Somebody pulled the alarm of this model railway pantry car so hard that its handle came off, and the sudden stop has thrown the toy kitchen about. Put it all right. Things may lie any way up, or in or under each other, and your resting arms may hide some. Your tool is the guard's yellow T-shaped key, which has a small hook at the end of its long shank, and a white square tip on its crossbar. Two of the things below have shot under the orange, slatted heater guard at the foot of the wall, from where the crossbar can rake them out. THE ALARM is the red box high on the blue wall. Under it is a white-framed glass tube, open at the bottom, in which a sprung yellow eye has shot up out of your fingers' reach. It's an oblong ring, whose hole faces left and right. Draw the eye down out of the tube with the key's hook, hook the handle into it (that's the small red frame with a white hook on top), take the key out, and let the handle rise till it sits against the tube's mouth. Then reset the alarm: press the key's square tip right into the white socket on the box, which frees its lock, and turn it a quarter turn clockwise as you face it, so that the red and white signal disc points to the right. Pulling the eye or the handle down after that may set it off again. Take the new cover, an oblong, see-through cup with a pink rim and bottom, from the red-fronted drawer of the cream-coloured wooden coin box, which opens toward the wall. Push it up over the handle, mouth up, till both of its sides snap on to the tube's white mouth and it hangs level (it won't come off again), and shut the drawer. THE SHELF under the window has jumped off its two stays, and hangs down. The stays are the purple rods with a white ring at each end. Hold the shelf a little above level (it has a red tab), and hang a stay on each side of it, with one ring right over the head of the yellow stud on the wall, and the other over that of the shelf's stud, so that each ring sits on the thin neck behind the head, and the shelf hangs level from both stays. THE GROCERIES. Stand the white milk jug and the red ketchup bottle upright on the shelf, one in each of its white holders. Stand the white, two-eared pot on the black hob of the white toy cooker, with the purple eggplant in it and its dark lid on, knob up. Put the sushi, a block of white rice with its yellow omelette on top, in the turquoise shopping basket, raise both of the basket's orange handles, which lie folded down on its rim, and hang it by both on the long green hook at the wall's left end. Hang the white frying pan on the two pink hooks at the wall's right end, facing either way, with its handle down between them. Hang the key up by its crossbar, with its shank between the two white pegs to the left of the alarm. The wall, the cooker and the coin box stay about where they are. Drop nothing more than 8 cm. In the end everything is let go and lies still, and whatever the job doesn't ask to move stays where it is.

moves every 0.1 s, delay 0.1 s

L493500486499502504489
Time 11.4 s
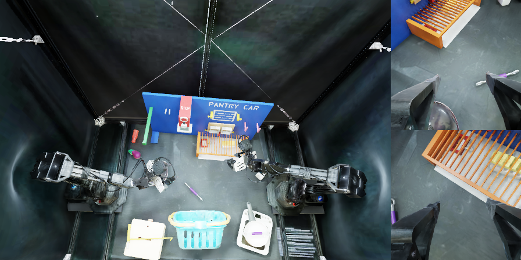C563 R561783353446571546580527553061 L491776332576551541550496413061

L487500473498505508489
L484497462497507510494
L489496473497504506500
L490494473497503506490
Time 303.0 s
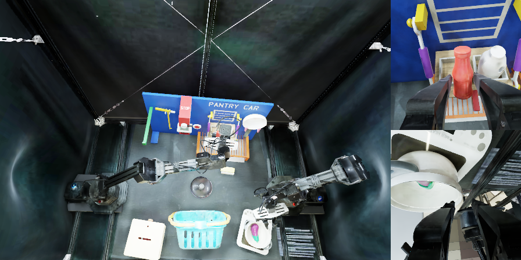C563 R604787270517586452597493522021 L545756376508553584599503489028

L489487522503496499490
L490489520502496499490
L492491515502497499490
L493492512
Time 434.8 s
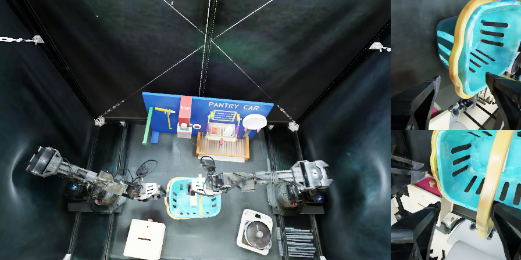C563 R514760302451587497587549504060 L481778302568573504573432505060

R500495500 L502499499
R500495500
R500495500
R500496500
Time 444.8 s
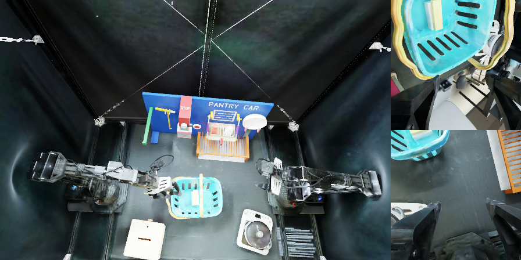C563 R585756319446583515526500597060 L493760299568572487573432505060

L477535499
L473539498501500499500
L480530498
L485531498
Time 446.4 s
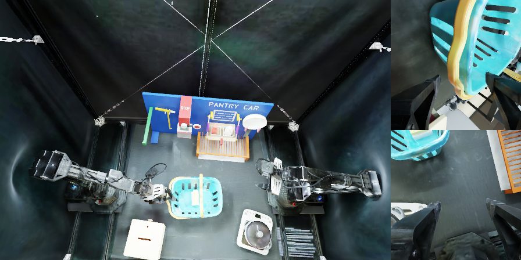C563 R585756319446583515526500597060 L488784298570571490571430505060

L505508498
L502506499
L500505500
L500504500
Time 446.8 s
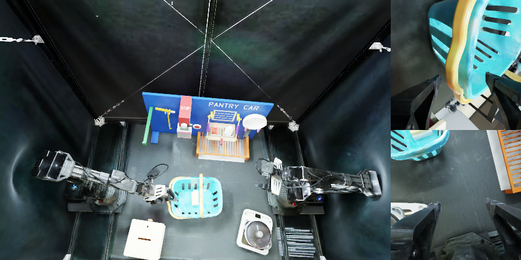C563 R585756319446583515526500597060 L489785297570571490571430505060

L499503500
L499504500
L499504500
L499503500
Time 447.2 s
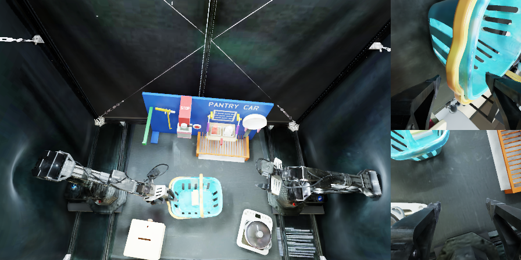C563 R585756319446583515526500597060 L490785297570571490572430505060

L499502500
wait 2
L503497501500501500500
L507493501500502500500
L507488502
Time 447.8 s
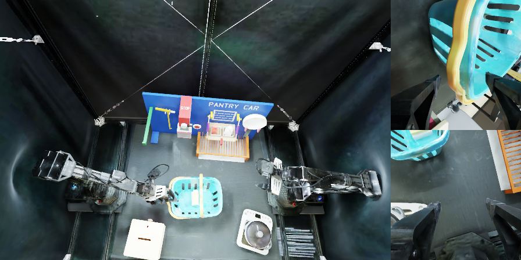C563 R585756319446583515526500597060 L490785297569571488572430501060

L506483502
L504478501
L504475501
L510468501
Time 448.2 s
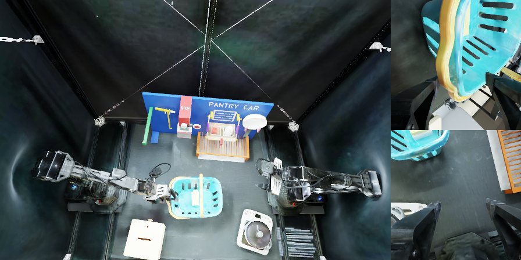C563 R585756319446583515526500597060 L491780297568572488573431502060

L515464502
L522463502
L527465503
L532469503500499501500
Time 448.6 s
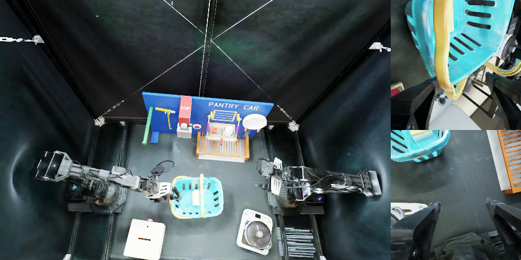C563 R585756319446583515526500597060 L498769297569572488572431502060

L534471503500499503500
L536475502500499504500
L534480502499499504500
L526485502
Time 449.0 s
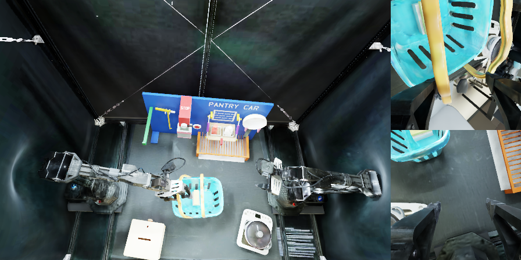C563 R585756319446583515526500597060 L508762297565575488575434502060

L522488503500499502500
L520490502500500502500
L516492503
L514492503499499501500
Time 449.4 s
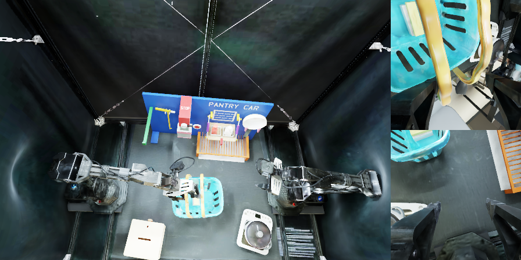C563 R585756319446583515526500597060 L516760297562577488578438502060

L513493503
L511494502
L508494502
L508493502500499500500
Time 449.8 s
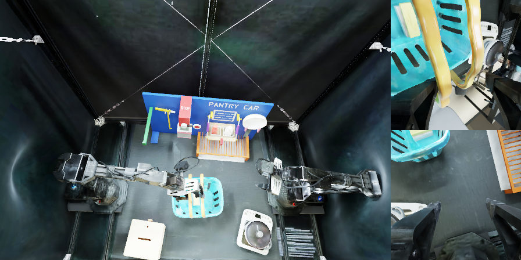C563 R585756319446583515526500597060 L520760297561578488579439502060

L509494502
L509493503
L508494503499499500500
L505492502
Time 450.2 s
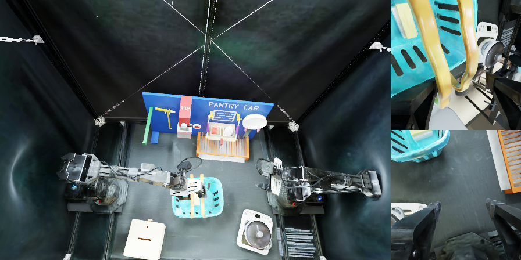C563 R585756319446583515526500597060 L522760297560579488580440502060

L503493502
L502493502
L501492502
L501492502
L501492502
L501493502
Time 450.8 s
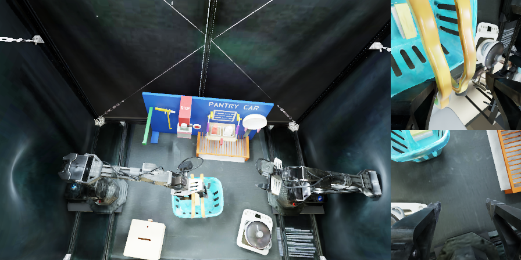C563 R585756319446583515526500597060 L523760298559580487580440502060

L500494501
L500495500
L500495501
L500496501
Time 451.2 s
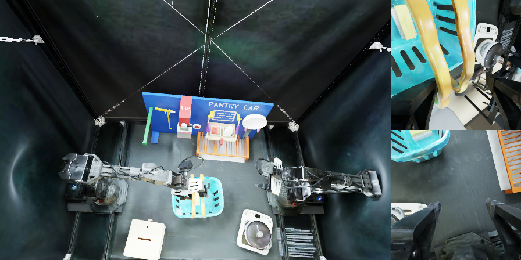C563 R585756319446583515526500597060 L523759298560579488580440502060

L500497500
L500497499
hold
hold
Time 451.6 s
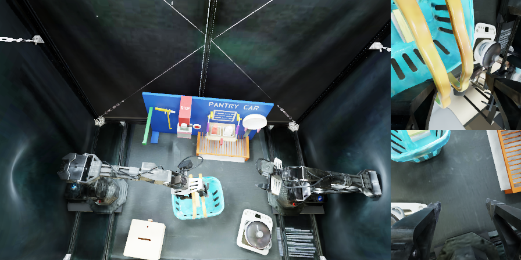C563 R585756319446583515526500597060 L523758298560579488580440503060

hold
hold
L501502498502495506500
L502504496505490511500
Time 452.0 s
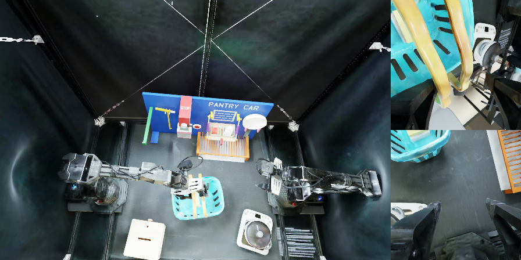C563 R585756319446583515526500597060 L523758298560579488580440504060

L502507494505493510500
L501510493506494512500
L502510495507492515500
L500511498508492519500
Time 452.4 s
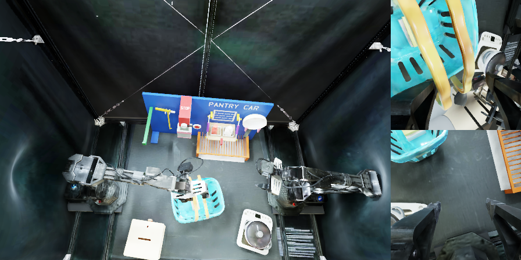C563 R585756319446583515526500597060 L523758297548588500587452511060

L498510498509495521500
L497510501510496521500
L496510502510496522500
L497509502510496522500
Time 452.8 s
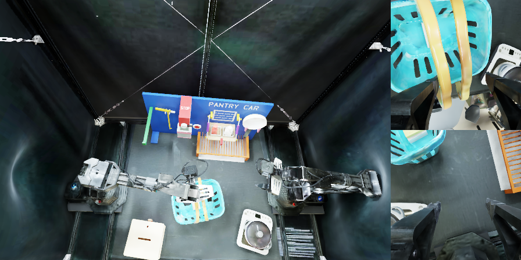C563 R585756319446583515526500597060 L523759296529595510595470511060

L497508500510497522500
L497506499510498521500
L498505499510499521500
L498504498507500514500
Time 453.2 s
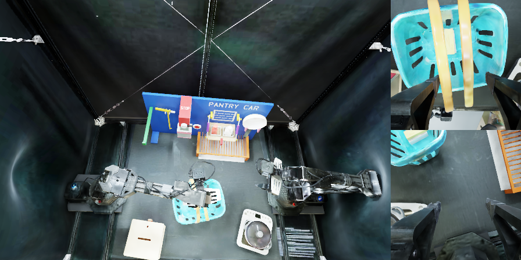C563 R585756319446583515526500597060 L523759296505598521599492512060

L497504500504500508500
L498504500502500503500
L498505500
L498505500
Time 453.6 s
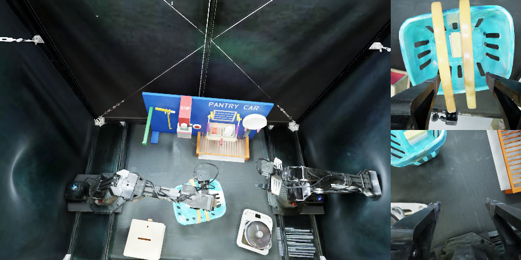C563 R585756319446583515526500597060 L523759296498597524599499512060

L498505500
L498505500
L498503500
L498503499
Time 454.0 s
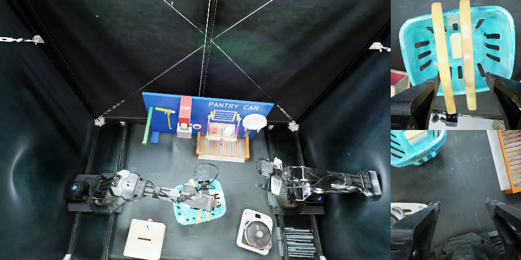C563 R585756319446583515526500597060 L523760296497597525599500512060

L499502500
L499502500
hold
hold
hold
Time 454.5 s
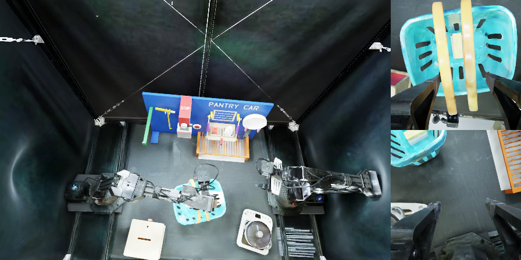C563 R585756319446583515526500597060 L522760296496597525599501512060

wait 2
L501499499500497500496
L501500498500495500500
L502498496500493499492
L503496495499493499494
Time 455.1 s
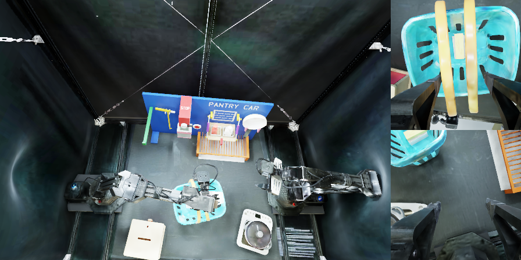C563 R585756319446583515526500597060 L522761296494596526599502517055

L502496496499496499460
L502497497499498499460
L503497499499499498460
L502497499499499498460
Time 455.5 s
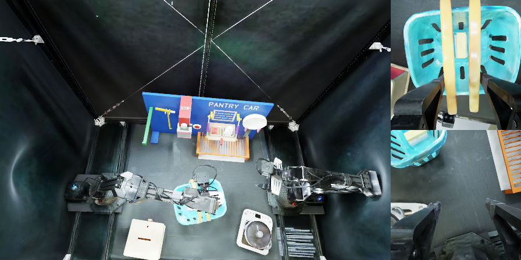C563 R585756319446583515526500597060 L522761295492596526598503520044

L502496499499499498460
L499486500
L496476502
L485470507500506499490
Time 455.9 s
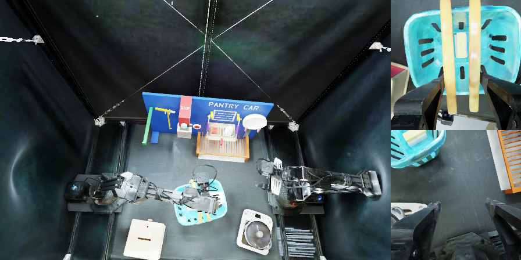C563 R585756319446583515526500597060 L522759294493597525598502521044

L476468512500512500490
L469466514500518499490
L467468514500521498490
L467473514501522498490
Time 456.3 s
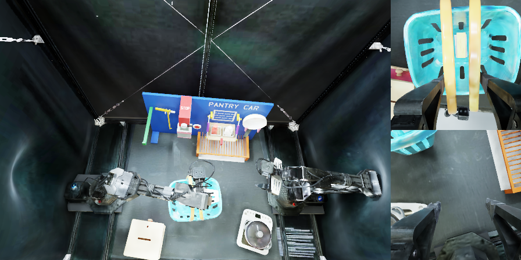C563 R585756319446583515526500597060 L513749297497597525600503500044

L467476513501522499490
L467478513501522499490
L467480513501522499490
L468483513501522499490
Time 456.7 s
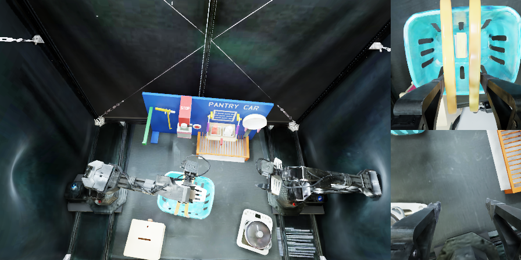C563 R585756319446583515526500597060 L502741301505597524596502472044

L468484513500522499490
L468486512500523499490
L468489513500522500490
L468491513501522500490
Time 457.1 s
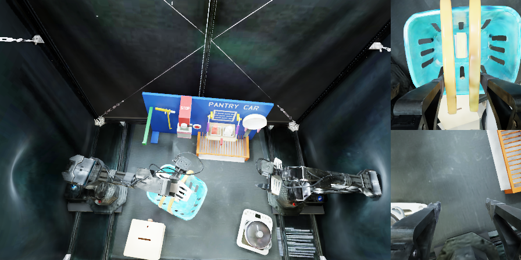C563 R585756319446583515526500597060 L491736304513597521584501445044

L469493513501522500490
L469495513500522500490
L470498512500521500490
L470500512500521500490
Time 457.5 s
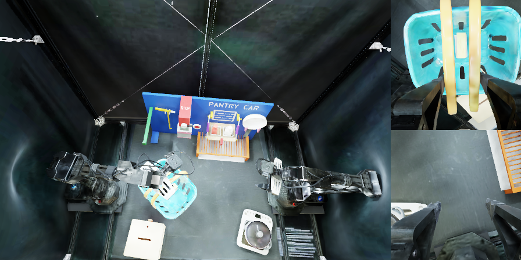C563 R585756319446583515526500597060 L480733308519597516565500424044

L470502512500522500490
L470504512500522500490
L471506512500522501490
L471507511500521501490
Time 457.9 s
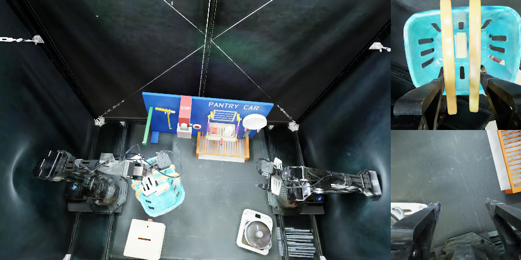C563 R585756319446583515526500597060 L470732311523597510543499410044

L471509511500521501490
L474510509500520501490
L478510508500517501490
L483510506500514501490
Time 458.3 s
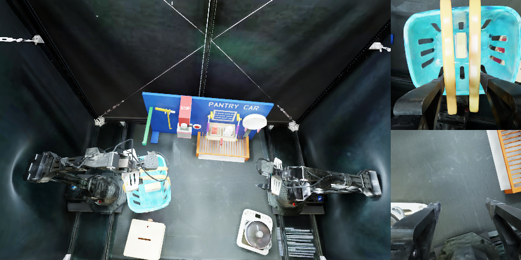C563 R585756319446583515526500597060 L458733315526597503515500401044

L491509504500508502490
L494508504500506502490
L494508503499507502490
L493508504499507502490
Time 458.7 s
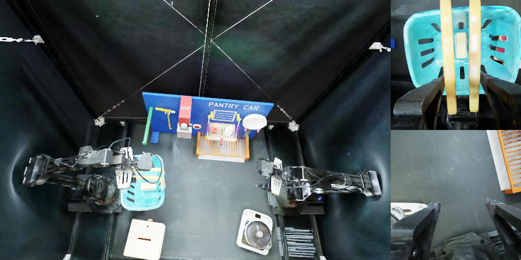C563 R585756319446583515526500597060 L454734316527596501505500400044

L494508504500506502490
L494508502500506502490
L495508502499506502490
L495508503499506502490
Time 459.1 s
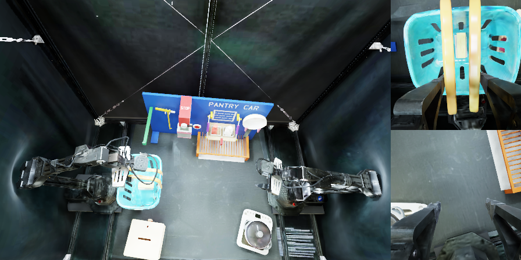C563 R585756319446583515526500597060 L451735317527596499496500400044

L498507503499503503490
L500507501499501503490
L502506500
L503506500
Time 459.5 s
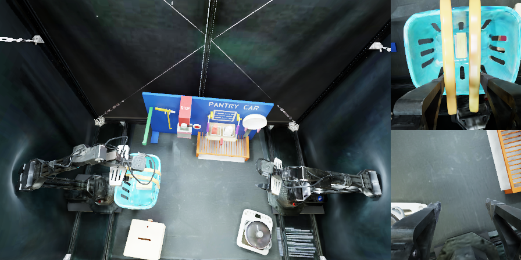C563 R585756319446583515526500597060 L449735317527596498494500400044

L503506500
L503506500
L503505500
L503504500
L502501501
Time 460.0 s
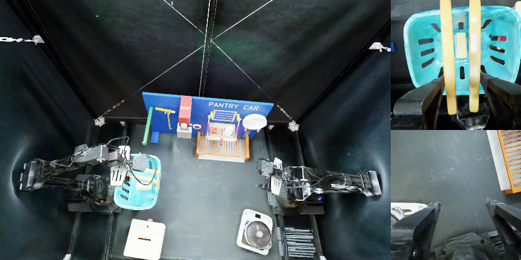C563 R585756319446583515526500597060 L450736317525597498494499400044

L501501500
hold
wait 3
L501500515501501499490
L503500530
